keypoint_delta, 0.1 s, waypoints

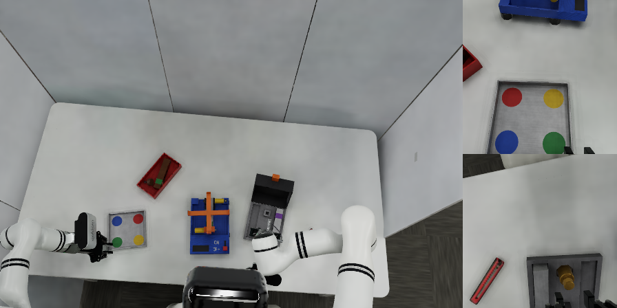R 106 1243 235, 7 95 31, -98 0 22, 30. L -381 1275 191, 40 92 4, 11 0 -99, 19. Camera 1323, 0 93 37, 100 0 0

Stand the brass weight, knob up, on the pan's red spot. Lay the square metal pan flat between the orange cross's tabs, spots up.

R500523501498500499498500498 L514519501504499507505498498
